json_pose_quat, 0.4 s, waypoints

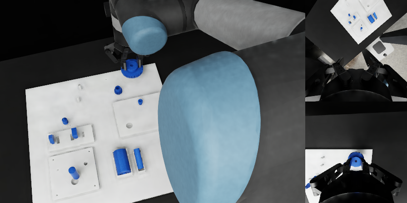R 667 -100 74, 0 0 -100, -5 -100 0, 31. L 326 249 324, 1 1 -100, -69 -73 -2, 85. Camera 149 6 757, 48 -16 -86, -30 -95 1
{"right": {"position": [0.667, -0.100, 0.074], "rotation": [0.001, -1.000, 0.024, 0.000], "gripper": 0.031}, "left": {"position": [0.326, 0.249, 0.324], "rotation": [0.008, -0.929, 0.370, -0.001], "gripper": 0.085}}

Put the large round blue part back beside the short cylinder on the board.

{"right": {"position": [0.668, -0.099, 0.042], "gripper": 0.000}}
